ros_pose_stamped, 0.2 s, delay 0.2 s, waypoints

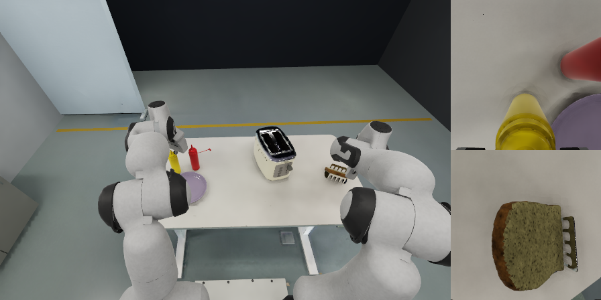R 534 -508 173, 15 -9 -99, 85 -49 17, 78. L 645 354 172, 0 0 -100, -45 -89 0, 42. Camera -83 61 961, 68 2 -74, 0 -100 -2
right_pose: {position: {x: 0.5337, y: -0.5083, z: 0.1733}, orientation: {x: 0.863, y: 0.497, z: 0.043, w: 0.075}}
right_gripper: {position: 0.0780}
left_pose: {position: {x: 0.6448, y: 0.3543, z: 0.1724}, orientation: {x: 0.973, y: -0.229, z: -0.001, w: 0.002}}
left_gripper: {position: 0.0424}

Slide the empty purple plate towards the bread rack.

right_pose: {position: {x: 0.5338, y: -0.5079, z: 0.1732}, orientation: {x: 0.863, y: 0.497, z: 0.044, w: 0.075}}
right_gripper: {position: 0.0776}
left_pose: {position: {x: 0.5959, y: 0.3750, z: 0.1526}, orientation: {x: 0.980, y: -0.180, z: -0.013, w: 0.088}}
left_gripper: {position: 0.0438}
